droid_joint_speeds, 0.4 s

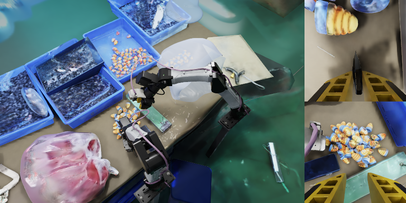R joints 47 128 119 -50 -11 -17, 352 119 153, 20 49 -85, 92 -38 0, 33. L joints -10 88 41 -42 0 15, 220 270 16, 1 -1 -100, -43 -91 0, 13. Camera -168 474 1188, 40 -34 -85, -64 -77 0

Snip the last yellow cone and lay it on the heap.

[0.00, -0.01, -0.01, 0.00, 0.00, 0.00, 0.66, -0.01, 0.00, -0.01, 0.00, 0.00, -0.01, 0.90]
